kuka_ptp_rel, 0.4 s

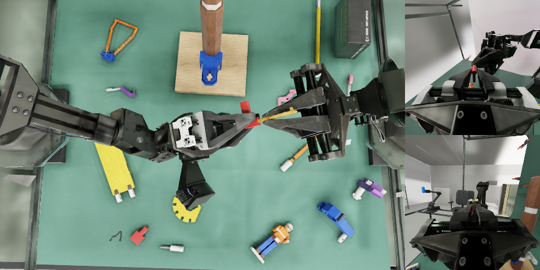R joints 2 -16 60 -10 -67 5, -44 -82 315, -19 92 35, 98 18 6, 5. L joints -12 24 28 -15 -89 106, -47 -50 295, 11 -80 58, 16 -57 -81, 12. Camera -154 8 795, 17 3 -98, 1 -100 -3

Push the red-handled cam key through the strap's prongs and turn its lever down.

R: PTP_REL {A1 0.00, A2 0.41, A3 -0.09, A4 0.14, A5 -0.30, A6 -0.06}
R: GRIP(20.3)
L: PTP_REL {A1 0.01, A2 0.00, A3 -0.02, A4 0.07, A5 -0.53, A6 0.00}
L: GRIP(2.1)
